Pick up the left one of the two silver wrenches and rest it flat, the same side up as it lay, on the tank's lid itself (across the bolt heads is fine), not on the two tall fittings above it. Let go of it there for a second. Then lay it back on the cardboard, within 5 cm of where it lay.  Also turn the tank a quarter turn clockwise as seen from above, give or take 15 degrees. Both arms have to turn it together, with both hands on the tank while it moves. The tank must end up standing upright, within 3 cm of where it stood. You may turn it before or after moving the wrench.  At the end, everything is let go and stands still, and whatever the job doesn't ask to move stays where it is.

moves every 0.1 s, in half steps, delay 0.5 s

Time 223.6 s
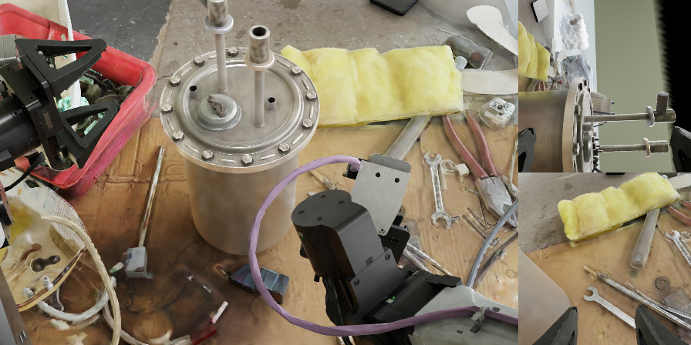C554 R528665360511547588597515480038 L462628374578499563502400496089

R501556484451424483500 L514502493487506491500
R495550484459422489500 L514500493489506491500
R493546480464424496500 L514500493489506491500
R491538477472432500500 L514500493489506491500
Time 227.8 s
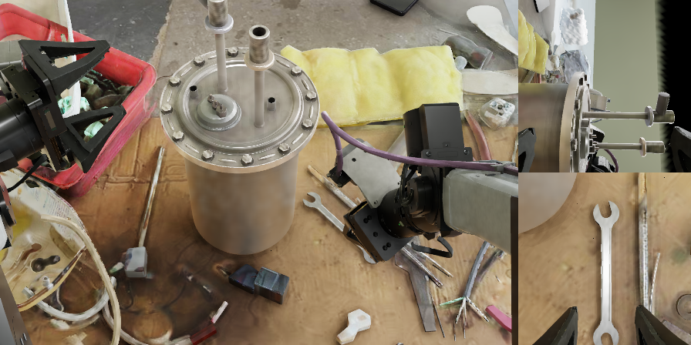C554 R532685363467586540576499565038 L463629373579500561498400502089

R507536490494506498500
R507534486494506498500
R507532484494506498500
R507530486492506497500
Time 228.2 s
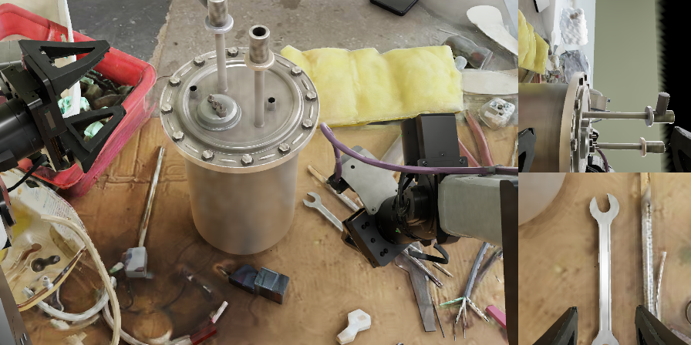C554 R532689363467585540576499565038 L463629373579500561498400502089

R507528486492506497500
R507524484492506497500
R507520484492506497500
R507520484492506497500
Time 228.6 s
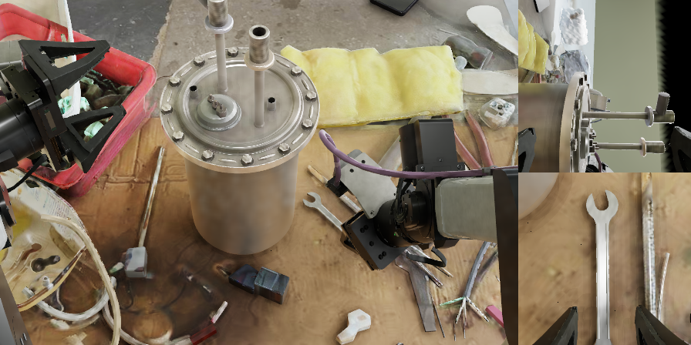C554 R532692364467585541576499565038 L463629373579500561498400502089

R507522482492506497500
R507522482492506497500
R507522482492506497500
R507522480490506497500
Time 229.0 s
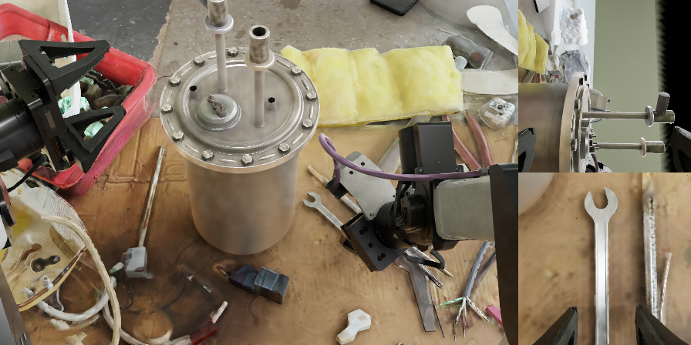C554 R532693364467585541576498565038 L463629373579500561498400502089

R507522480490506497500
R507522480490506497500
R507522480490506497500
R507522480490504497500
R507522480490506497500
